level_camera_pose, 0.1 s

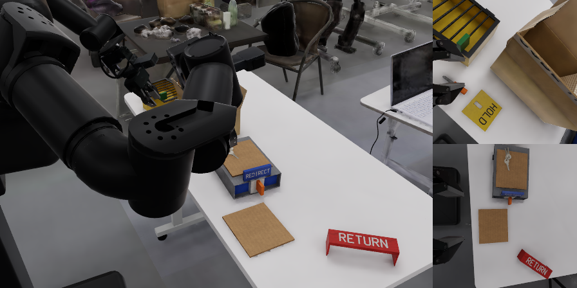R 15 478 740, 24 96 11, 41 0 -91, 61. L -231 680 1297, 51 85 10, -24 26 -93, 34. Camera 761, 0 56 83, 100 0 0
R504620435524596511541500409061 L442670574551585510476526407034

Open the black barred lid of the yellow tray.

R504619435524596511541500409060 L441670575558580516490526404030
